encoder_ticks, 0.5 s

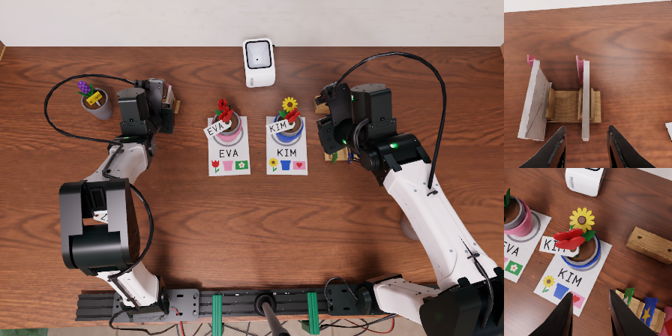R joints 13 82 69 -35 -8 -9, 379 -139 231, 60 28 -75, 43 -90 1, 24. L joints 4 107 59 8 10 7, 495 256 102, 76 -11 -64, -14 -99 0, 29. Camera 32 51 926, 33 -3 -94, -2 -100 3
2201,2985,2830,1647,1962,1946,24,2092,3268,2718,2141,2159,2128,29

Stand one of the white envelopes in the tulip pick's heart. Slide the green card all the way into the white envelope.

2178,2839,2610,1767,2063,2075,24,2092,3268,2718,2141,2159,2128,28
